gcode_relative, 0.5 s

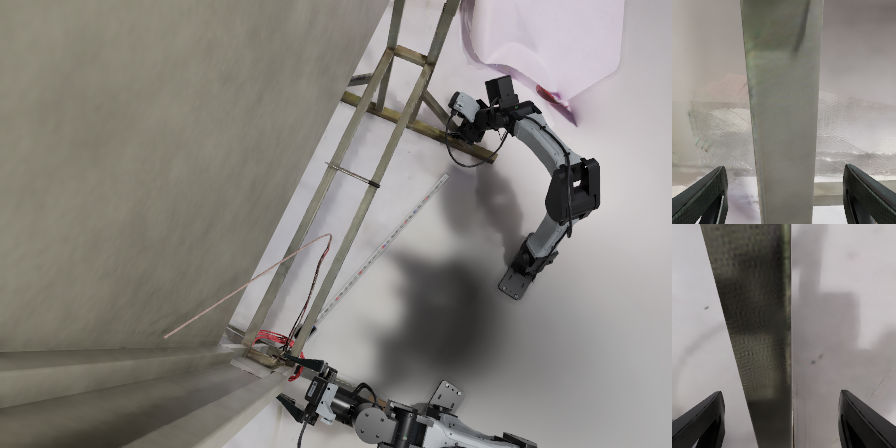R 385 -463 112, 56 7 -83, 14 -99 1, 64. L 381 340 451, 99 16 6, 16 -99 -1, 65. Camera 334 236 1385, 13 -20 -97, -83 -56 0

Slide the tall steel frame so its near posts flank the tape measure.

T1 G91 G1 X3.5 Y0.3 Z-5.9 A-0.1 B-0.1 C0.3 S64.2
T2 G91 G1 X4.3 Y0.8 Z0.6 A0.5 B-1.1 C0.1 S64.1
